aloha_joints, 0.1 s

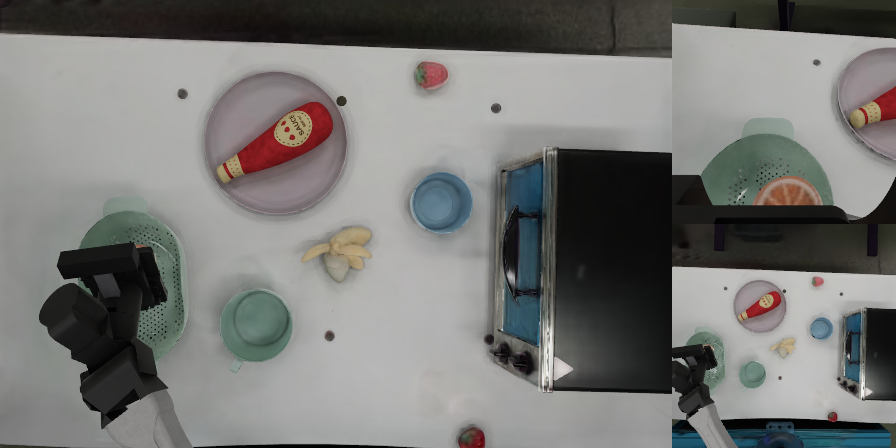R joints 38 125 113 -37 17 24, 456 315 167, 68 15 -72, 15 -99 -7, 48. Camera 516 27 1046, 2 -2 -100, 2 -100 2
[0.665, 2.187, 1.980, -0.643, 0.304, 0.424, 0.64]

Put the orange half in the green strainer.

[0.684, 2.372, 2.115, -0.672, 0.293, 0.434, 0.04]
